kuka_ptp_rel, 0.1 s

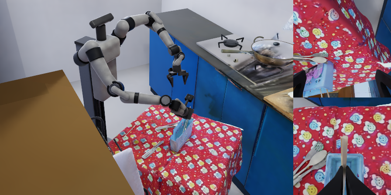R joints -39 3 -30 -61 -15 15 -72, 567 74 149, -4 67 -74, 100 5 0, 3. L joints -59 81 -74 -110 -118 -37 14, 374 305 184, 30 -21 -93, 57 82 0, 89. Camera 1190 -1269 1278, -47 68 -56, 82 57 0

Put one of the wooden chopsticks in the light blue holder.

R: PTP_REL {A1 0.26, A2 -0.91, A3 0.73, A4 1.94, A5 -1.05, A6 -1.43, A7 0.23}
R: GRIP(0.0)
L: GRIP(89.1)
